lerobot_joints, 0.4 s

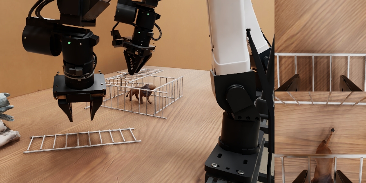R joints 38 118 97 -57 8 36, 368 3 107, 25 1 -97, 1 -100 -1, 27. L joints 21 100 59 -41 18 66, 320 310 53, 23 -25 -94, -73 -68 0, 41. Camera -53 709 243, 49 -84 -24, -87 -50 0
{"right_j1.pos": 37.9, "right_j2.pos": 117.6, "right_j3.pos": 97.3, "right_j4.pos": -57.4, "right_j5.pos": 8.2, "right_j6.pos": 36.0, "right_grip.pos": 30, "left_j1.pos": 20.5, "left_j2.pos": 99.7, "left_j3.pos": 59.0, "left_j4.pos": -41.5, "left_j5.pos": 17.8, "left_j6.pos": 65.9, "left_grip.pos": 45}

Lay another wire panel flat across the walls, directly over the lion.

{"right_j1.pos": 37.9, "right_j2.pos": 118.0, "right_j3.pos": 96.7, "right_j4.pos": -56.3, "right_j5.pos": 8.0, "right_j6.pos": 35.9, "right_grip.pos": 16, "left_j1.pos": 20.8, "left_j2.pos": 100.5, "left_j3.pos": 56.5, "left_j4.pos": -37.7, "left_j5.pos": 18.2, "left_j6.pos": 65.7, "left_grip.pos": 46}
